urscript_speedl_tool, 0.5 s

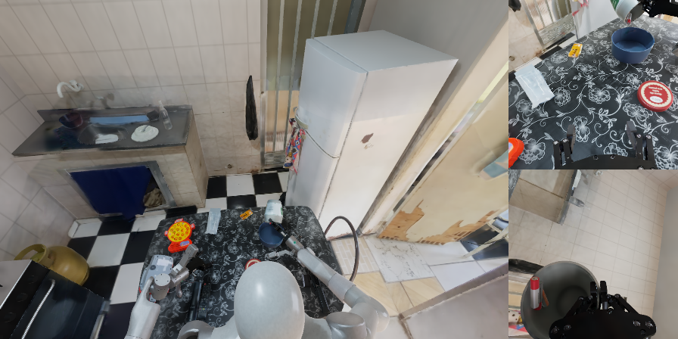R 73 1061 639, -67 -18 72, -23 -87 -43, 5. L -258 1074 441, 51 53 68, 80 0 -61, 71. Camera 1257, -1 71 70, 100 2 0

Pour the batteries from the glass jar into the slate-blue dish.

speedl(in_tool([0.031, 0.015, -0.027, -0.33, -0.09, -0.40]), a=5) # right
rq_move(255) # right
speedl(in_tool([0.000, 0.000, 0.000, 0.00, 0.00, 0.00]), a=5) # left
rq_move(2) # left
